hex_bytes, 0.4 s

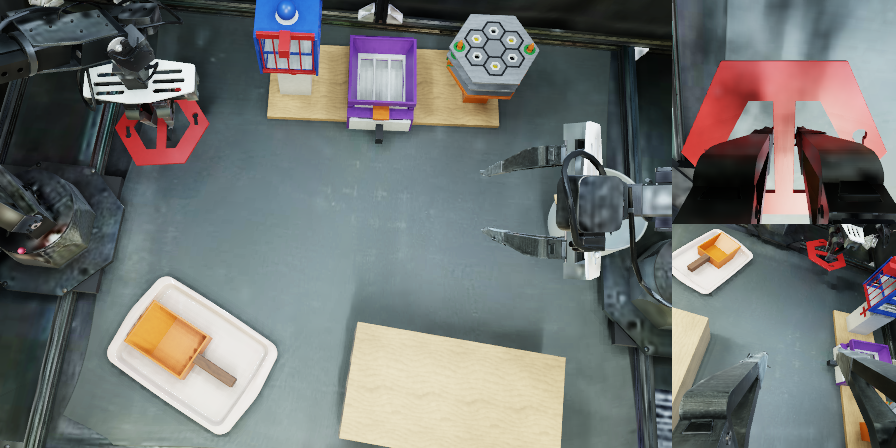R 177 613 216, -81 55 17, -2 -33 94, 52. L -251 832 420, 5 100 4, 100 -5 4, 14. Camera 916, 1 96 30, 100 -1 0

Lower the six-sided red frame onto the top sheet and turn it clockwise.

8008008008008008003306FF9FA7357348439FBFFF
